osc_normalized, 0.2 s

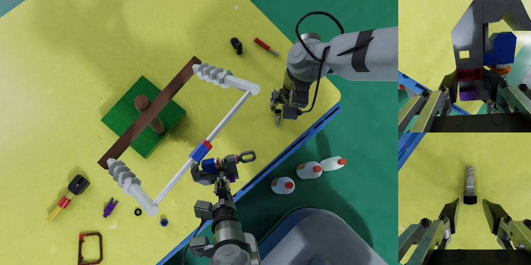R 482 -274 19, -6 7 -100, 72 69 0, 38. L 450 10 106, 50 -50 -71, 67 -30 68, 34. Camera 463 91 957, 14 -13 -98, -67 -74 0

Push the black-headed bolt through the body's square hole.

[-0.002, 0.000, 0.001, 0.000, 0.000, 0.000, 1.00, 0.000, 0.000, 0.000, 0.000, 0.000, 0.000, 0.99]
